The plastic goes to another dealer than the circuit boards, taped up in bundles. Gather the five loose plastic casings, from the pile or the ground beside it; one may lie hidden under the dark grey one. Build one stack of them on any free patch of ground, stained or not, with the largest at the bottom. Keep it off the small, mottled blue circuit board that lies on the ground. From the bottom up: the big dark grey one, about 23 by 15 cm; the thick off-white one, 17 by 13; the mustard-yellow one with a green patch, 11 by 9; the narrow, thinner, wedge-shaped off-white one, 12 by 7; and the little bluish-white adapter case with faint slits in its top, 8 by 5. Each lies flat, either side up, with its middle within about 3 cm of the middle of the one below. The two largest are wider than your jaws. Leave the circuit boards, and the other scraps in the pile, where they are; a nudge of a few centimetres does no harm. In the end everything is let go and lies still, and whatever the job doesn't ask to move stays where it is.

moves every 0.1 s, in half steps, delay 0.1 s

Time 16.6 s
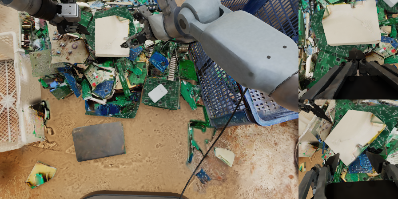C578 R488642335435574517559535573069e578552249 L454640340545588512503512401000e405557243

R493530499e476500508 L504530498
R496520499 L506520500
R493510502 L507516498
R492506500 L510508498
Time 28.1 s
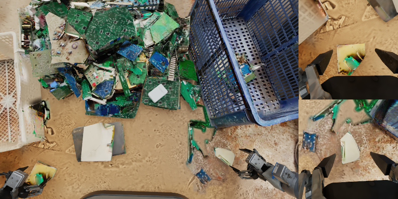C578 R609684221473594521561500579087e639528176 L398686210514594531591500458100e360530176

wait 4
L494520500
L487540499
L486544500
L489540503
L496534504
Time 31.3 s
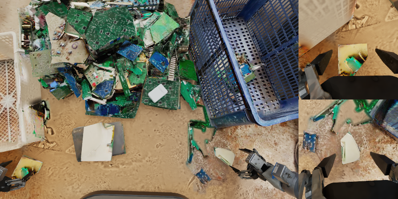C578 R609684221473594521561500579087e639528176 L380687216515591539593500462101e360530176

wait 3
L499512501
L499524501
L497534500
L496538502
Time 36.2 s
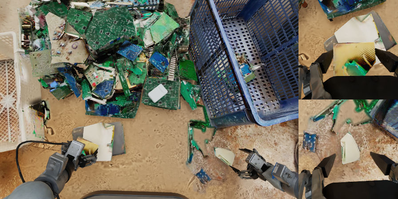C578 R609684221473594521561500579087e639528176 L450678239513591539592503462093e373562168

L549534544
L518542522
L509536511e512516528
L497528506e501504528
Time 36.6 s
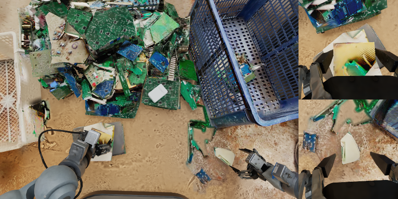C578 R609684221473594521561500579087e639528176 L459683247513591540593503463093e381575170

L496522504
L497512503499500501514
L499506501500500500508
L500500503500500500507
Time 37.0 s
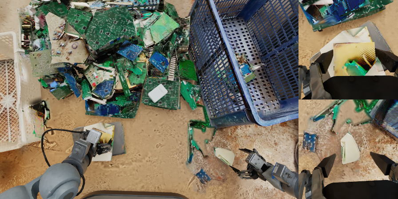C578 R609684221473594521561500579087e639528176 L459687247513591540593503463096e382576174

Le492494520
Le492494520
L497498506
hold
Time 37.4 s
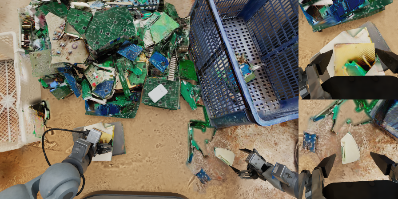C578 R609684221473594521561500579087e639528176 L459687248513591540593504463100e381575176

hold
hold
hold
hold
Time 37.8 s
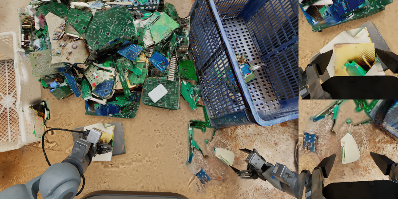C578 R609684221473594521561500579087e639528176 L459687247513591540593503463100e381575176

hold
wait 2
R496524499 L500488500
R491546497500498500500 L500476500
R496554493 L499440499501508499500
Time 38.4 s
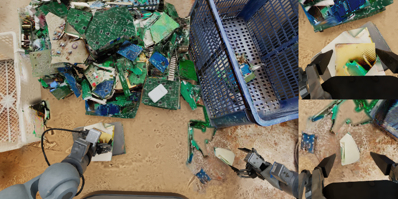C578 R608687222473594521561500580087e638530177 L458686248512591540593504463100e379573176

R504550493 L494410497501512499500
R508538494 L474386498500532497500
R504530496 L460376495500552497500e415336541
R506520497 L422390498501564499500
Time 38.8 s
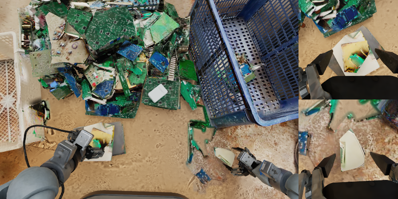C578 R607696222472594521560500580087e637538181 L454668246520591536585502448100e370557179

R503516497 L409408488500570497500
R504508496500500500464 L378454484499568501500
R503504497500500500464 L365488485499568501500
R503502497500500500474 L352512484497558503500
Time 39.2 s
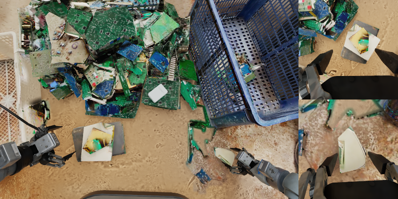C578 R607698222472594521560500580066e636540182 L433652242540590518542500409100e359521183

R503500497500500500486 L350516490499550504500
R501500496499500499486 L385514493499532504500
R501500496499500499486 L415512499499514504500
R500494497 L462506500
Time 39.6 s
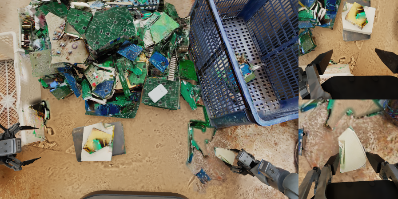C578 R607698221473594521560500580066e636540182 L412655240542590507518500402100e359515183

R500490497 L484504502
R500472500 L500500500
R503456503
R500438506
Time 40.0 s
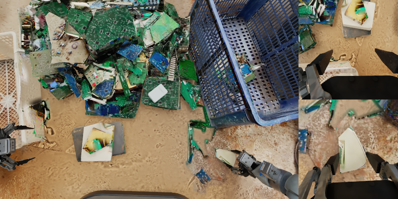C578 R607695220473594520560501580066e637537181 L409655240542591507517500401100e359515183

R499428507
R495452509
R495482509
R496498504
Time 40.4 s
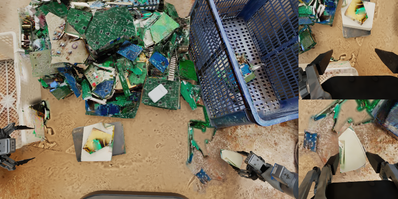C578 R608685220473594520560500580066e639528176 L409655240542591507517500401100e359515183

R502498504
R502498504
R502498504
hold
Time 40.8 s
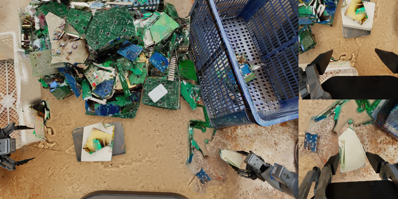C578 R607684221473594520560500580066e639528176 L409655240542591507517499401100e359515183

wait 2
R479494502
R458488504
R413476511
R387470514
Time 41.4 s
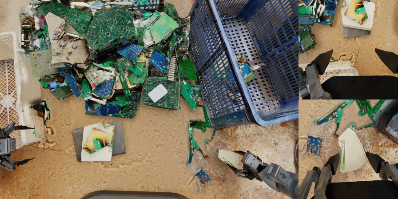C578 R602683221474594520560500580066e639528176 L409655240542591507517500401100e359515183

R365466518
R360470517
R358472517
R359474515
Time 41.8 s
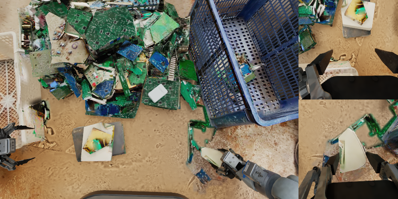C578 R579678224475595520560499580066e638531178 L409655240542591507517500401100e359515183

R362478515e485562516
R362480515503498503490e481574518
R362486509
R360490508
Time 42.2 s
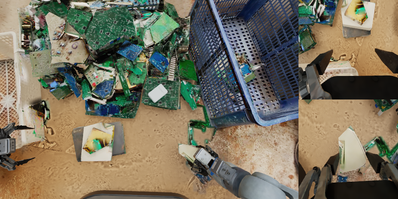C578 R553674228475594521560498580066e634544183 L409655240542591507517500401100e359515183

R362492509
R365494512
R363496511
R367498512
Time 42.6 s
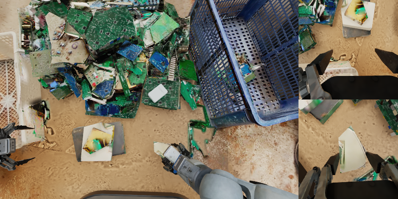C578 R526673231474594521560499580066e624562193 L409655240542591507517500401100e359515183

R372500513
R373502518
R373502515503498500490
R375502516
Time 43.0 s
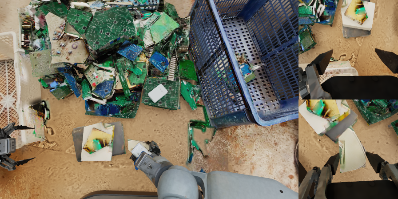C578 R500672233473594521560499580066e606575209 L409655240542591507517500401100e359515183

R374502513e384538567
R376502518e380530560
R377504519
R379506517
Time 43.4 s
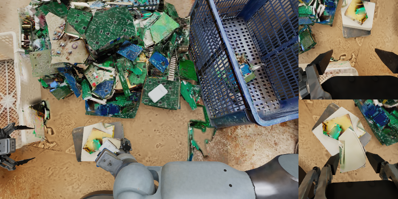C578 R474672236473594522560499580066e584583221 L409655240542591507517500401100e359515183

R408522512
R438538507e426498529
R473546502e453486530
R489538506
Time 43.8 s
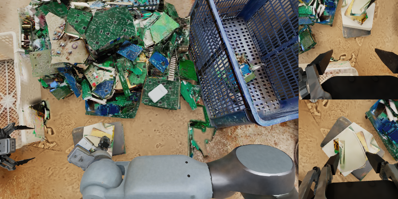C578 R457677238472594521560500580066e566586226 L409655240542591507517500401100e359515183

R502532504
R500522500e484484523
R498512496500500500519e482478530
R499504504503498500519
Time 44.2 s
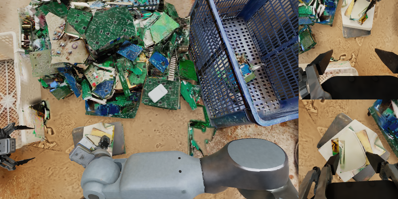C578 R456682238473594521560499580067e563584230 L409655240542591507517500401100e359515183

R499502501501500499515
R499500499
R497498497e491486516
Re493486516
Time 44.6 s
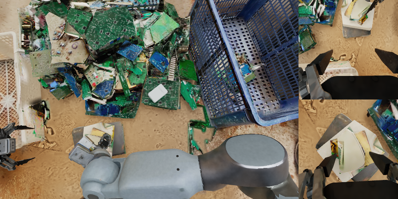C578 R456682238474594522561499580084e561582232 L409655240542591507517500401100e359515183

hold
hold
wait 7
R500488500
R500476500
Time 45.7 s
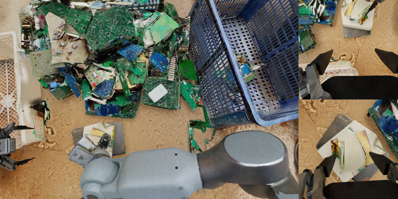C578 R456682238474594522560498580084e561580234 L409655240542591507517500401100e359515183

R506448508501496501491
R516426515500492500491e527454539
R545434543500478500493e551414565
R571450570501462501500
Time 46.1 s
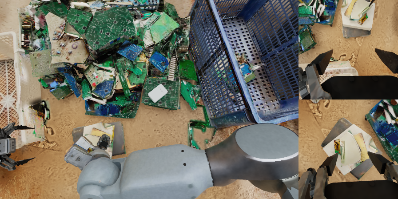C578 R458671239472594519556500583076e565573239 L409655240542591507517500401100e359515183

R606472595504452498500
R607476596504444498500
R614484597501440496500e538338556
R616488602501438496500e515348545
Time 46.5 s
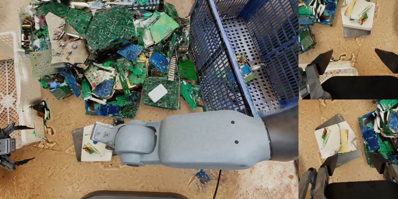C578 R474665253464593506520501598075e579549250 L409655240542591507517500401100e359515183

R622494613506436494500
R623498608504436496500
R622504607504440496500
R618508609504444496500e500494500
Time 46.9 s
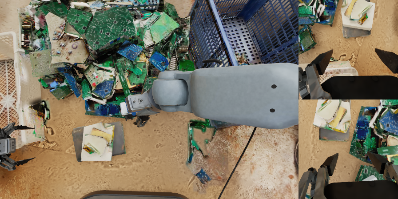C578 R496664270465593489471500596075e579528256 L409655240542591507517500401100e359515183

R613512604504450496500e503520497
R606512600503460497500
R581510577503476497500
R560508559503488497500
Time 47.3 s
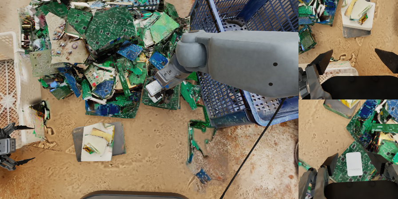C578 R516665288472594479440500580075e578529256 L409655240542591507517500401100e359515183

R530506526e506522494
R513504512e510516495
hold
R503502503
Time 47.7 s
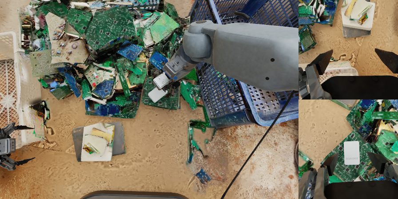C578 R521666293473594478436500577075e578532256 L409655240542591507517500401100e359515183

R506502503
R506502503
R504500501
hold
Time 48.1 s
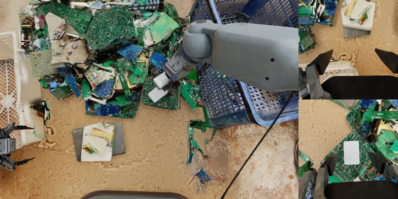C578 R522666293474594479436500577075e578532256 L409655240542591507517500401100e359515183

hold
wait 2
R497520497
R494538494
R493548493
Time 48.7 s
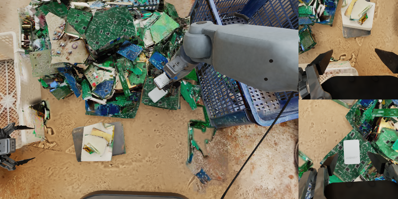C578 R522668293474594479437500577075e578534256 L409655240542591507517499401100e359515183

R497546497
R501538501e495546490
R501530501e500540489
R494518500
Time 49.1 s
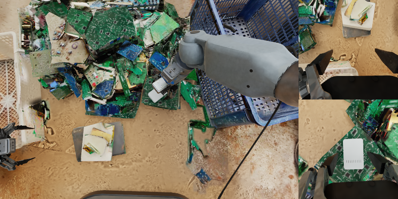C578 R522676292474594479436500577075e575541255 L409655240542591507517499401100e359515183

R499512501
R496506502500500500464
R494502500500500500464
R496500502499500501474
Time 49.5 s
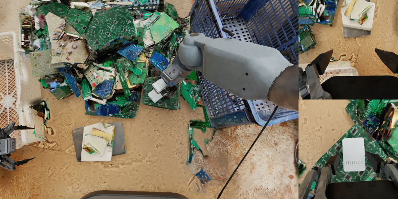C578 R522679292474594479437500578052e575544254 L409655240542591507517499401100e359515183

R496500502499500501488e506512494
R496500502501500501488e508510494
R494498500501502501488
R501494499
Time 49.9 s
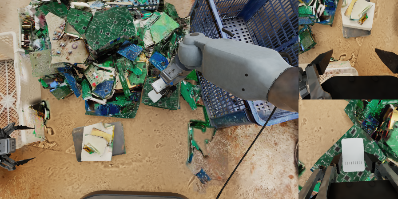C578 R521679292473594479437500578052e576545253 L409655240542591507517500401100e359515183

R500488500
R502470504
R502456504
R500438506e541472495
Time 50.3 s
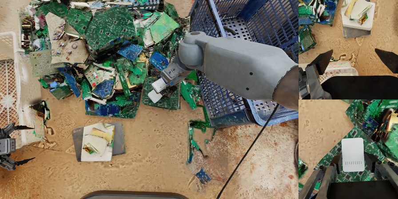C578 R521675292474594478437500578052e578542253 L409655240542591507517500401100e359515183

R497426503e546468492
R492450506
R492478506
hold
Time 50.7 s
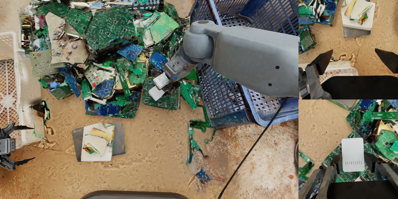C578 R521665292473594478437500578052e583537253 L409655240542591507517500401100e359515183

hold
hold
hold
hold
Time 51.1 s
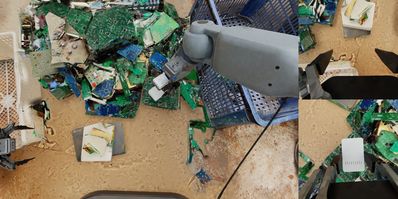C578 R521665292473594479437500578052e584537253 L409655240542591507517500401100e359515183

hold
hold
hold
R484502485
R465502470
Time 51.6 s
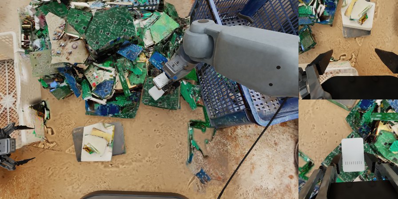C578 R521665292474594479437500578052e584537253 L409655240542591507517500401100e359515183

R431502442
R409500427
R393498415
R392498414e479532499
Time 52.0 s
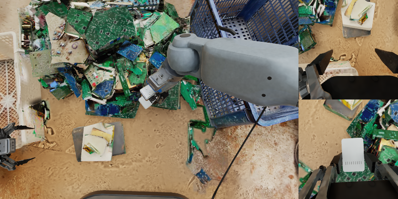C578 R508666282474594480438500578052e582538253 L409655240542591507517500401100e359515183

R393500412497496500490e473544496
R389500408
R387498413
R393500412
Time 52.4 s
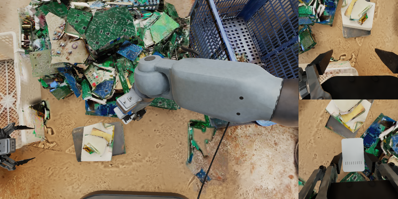C578 R488666265475594479437501578052e576544253 L409655240542591507517500401100e359515183

R394502411e450552491
R394502411e446560487
R394504411
R397506416
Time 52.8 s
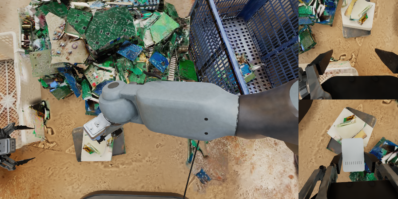C578 R467667249475594479437501578052e566553252 L409655240542591507517500401100e359515183

R428526440497500500490
R452544460e458558471
R481548488e479552469
R488538489
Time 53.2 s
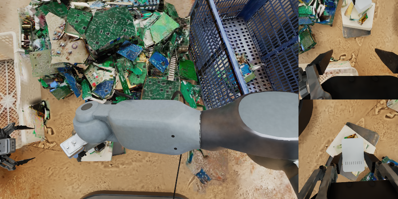C578 R455672238475594478437501577052e555561249 L409655240542591507517499401100e359515183

R493524499
R494520500
R497512500500498500521e500520486
R499506499500498500521e502520486
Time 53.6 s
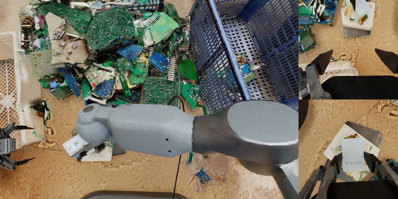C578 R454678238476594478436502577055e554566246 L409655240542591507517499401100e359515183

R494498497499502501517
R500500500500502500505
hold
hold
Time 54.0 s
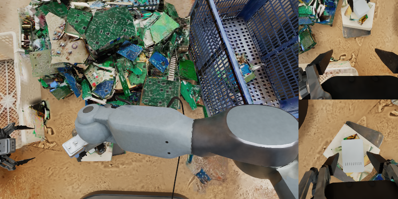C578 R454677238475594477437502578072e554568245 L409655240542591507517499401100e359515183

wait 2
R500488500
R500478500
R500448503
R502424504
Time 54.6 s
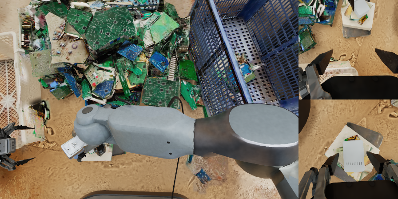C578 R454675237475594477437502578072e555567246 L409655240542591507517499401100e359515183

R503398506e536474515
R510384504e541470514
R526406505
R541436509
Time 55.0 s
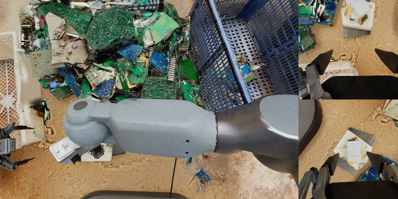C578 R457654238475594477437502578072e563561248 L409655240542591507517499401100e359515183

R551476507
R544498506
R526504502
R509502503
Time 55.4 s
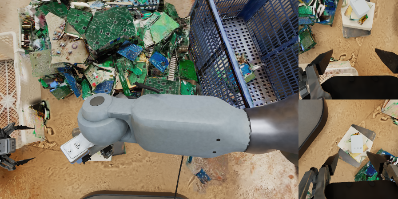C578 R465651239475594477437502578072e571558249 L409655240542591507517499401100e359515183

hold
hold
hold
hold
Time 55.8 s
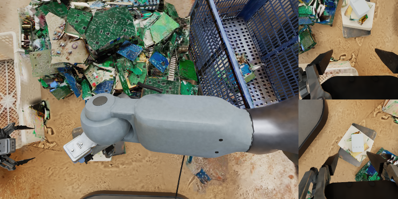C578 R466652239475594477437502578072e572558249 L409655240542591507517499401100e359515183

hold
hold
hold
hold
